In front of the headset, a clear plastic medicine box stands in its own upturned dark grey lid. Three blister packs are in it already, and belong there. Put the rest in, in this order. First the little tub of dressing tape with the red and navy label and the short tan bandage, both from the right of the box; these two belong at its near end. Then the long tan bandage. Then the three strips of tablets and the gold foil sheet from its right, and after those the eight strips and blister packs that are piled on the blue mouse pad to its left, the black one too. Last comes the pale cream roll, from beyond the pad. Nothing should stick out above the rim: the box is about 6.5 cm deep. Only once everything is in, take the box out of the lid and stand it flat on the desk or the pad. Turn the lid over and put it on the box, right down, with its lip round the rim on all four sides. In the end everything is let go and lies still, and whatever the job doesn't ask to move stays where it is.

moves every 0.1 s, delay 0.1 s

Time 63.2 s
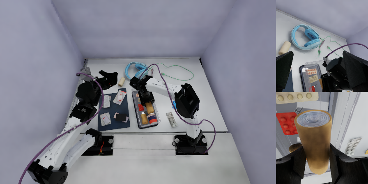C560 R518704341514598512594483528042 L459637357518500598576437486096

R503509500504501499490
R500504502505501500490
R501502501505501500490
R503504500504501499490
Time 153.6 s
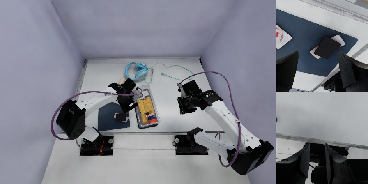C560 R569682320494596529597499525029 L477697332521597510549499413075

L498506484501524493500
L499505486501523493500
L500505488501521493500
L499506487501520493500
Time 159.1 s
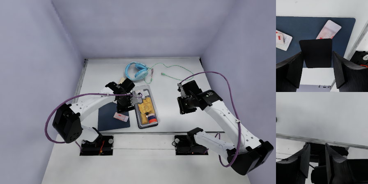C560 R569682320494596529597499525029 L476692329521598502523497403054

L515493526502468502490
L516493527503468501490
L517492529504468501490
L518492530504468500490
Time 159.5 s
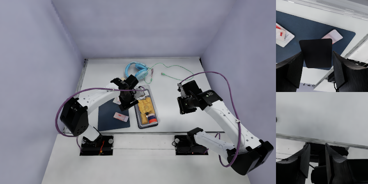C560 R569682320494596529597499525029 L479692335517598506549497413054

L519492530505468500490
L518493530504468500490
L517493530504468501490
L518492530504468501490
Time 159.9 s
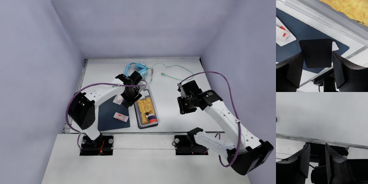C560 R569682320494596529597499525029 L485692341514598511570498429054

L515493528504467501490
L513493525503467502490
L511494524503467502490
L512493525503468503490
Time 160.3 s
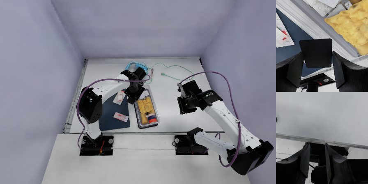C560 R569682320494596529597499525029 L491692349510598516587499450054

L511494525502468503490
L510494524502467503490
L509494523502467503490
L508494523502467504490
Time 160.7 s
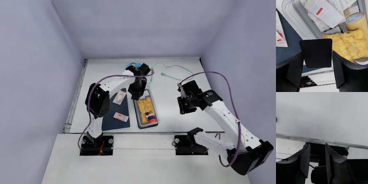C560 R569682320494596529597499525029 L496692356505598519597500475054

L507494523502467504490
L506496523502467504490
L503497520501467505490
L499506516501474505490
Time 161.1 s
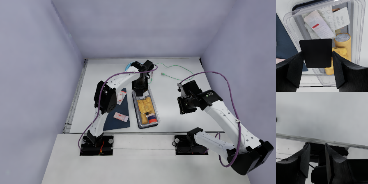C560 R569682320494596529597499525029 L502692364499598520600500502054

L494516511501481505490
L489523505501488505490
L488523504501492504490
L490522507503494503490
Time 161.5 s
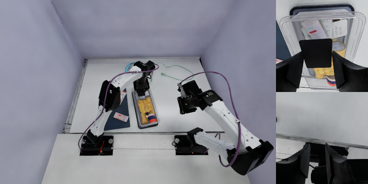C560 R569682320494596529597499525029 L503697365494598517599503517054

L493513511505495502490
L494509512505495501490
L495506511505496501490
L494506510505496502490
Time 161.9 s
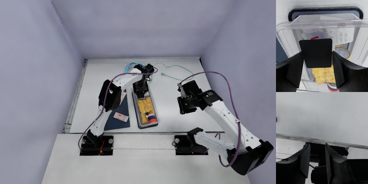C560 R569682320494596529597499525029 L502702365493598516598504518054

L493507508504496502490
L493506508504496502490
L493507508504496502490
L493504508504496502490
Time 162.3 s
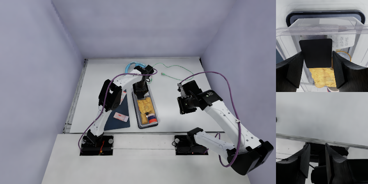C560 R569682320494596529597499525029 L502706365493598517598504518054

L493501509504496502490
L493499509504496502490
L493498508504496502490
L493498507504496502490
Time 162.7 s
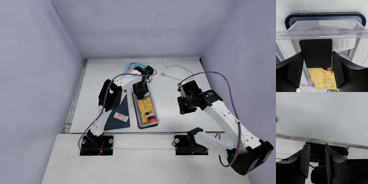C560 R569682320494596529597499525029 L502707365493598517598504518054

L493498506503497503490
L493497506503497502490
L495496505502498502490
L497496503
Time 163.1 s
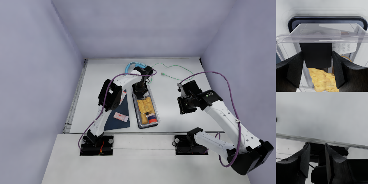C560 R569682320494596529597499525029 L501707367491598519598505521054

L500496501
L501496500
L502497500
L503497500
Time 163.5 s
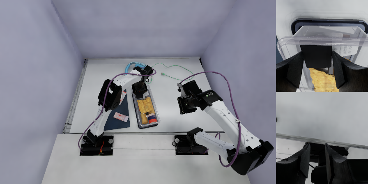C560 R569682320494596529597499525029 L500707367490598520597506522054

L503497500
L502497500
L501498500
hold
hold
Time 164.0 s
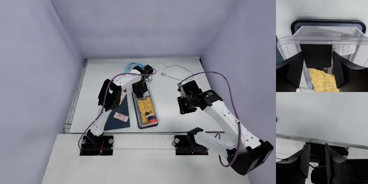C560 R569682320494596529597499525029 L500706368490597520597505522054

hold
hold
L501501500500500499514
L503500500500500499509
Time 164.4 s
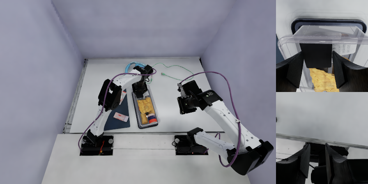C560 R569682320494596529597499525029 L500706368490597520597505522054

L503498500500500499507
L503495500
L501482500
L500471499
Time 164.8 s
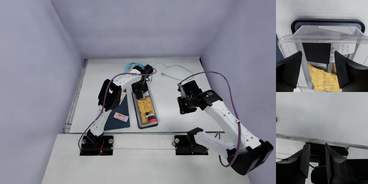C560 R569682320494596529597499525029 L500705368491597521597505522062

L501459499500500499500
L501452497501500499500
L497462490500505499500
L492475484499510500500
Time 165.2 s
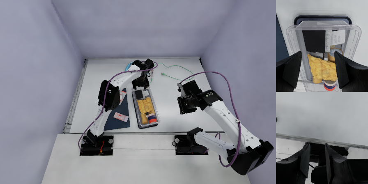C560 R569682320494596529597499525029 L502693370494597524598501522062

L487490477498518501508
L487494475498524500508
L489496476500528499507
L494497481502530496500
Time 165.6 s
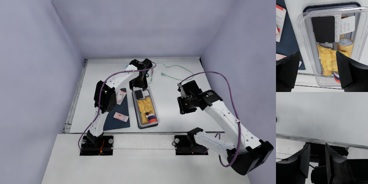C560 R569682320494596529597499525029 L497689364494597521599504510069

L495500483502531495500
L496502483502532495500
L497502484503533495500
L497503485503533495500
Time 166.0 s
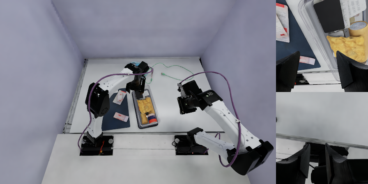C560 R569682320494596529597499525029 L492689357500598521599503484070

L497502484503533495500
L497502484502532494500
L496503484502532494500
L496504483502532495500
